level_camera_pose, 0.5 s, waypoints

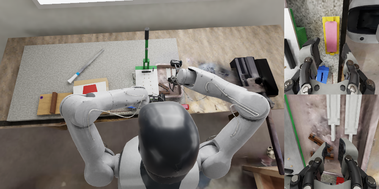R 195 960 444, -19 92 34, 98 20 0, 23. L 40 976 258, 26 97 1, 6 0 -100, 44. Camera 1015, -1 94 34, 100 1 0
R549740361481592534598520500023 L510744314526597501506500400044

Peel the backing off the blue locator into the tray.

R549737360481592534598520500024 L485736315527595515513512402032
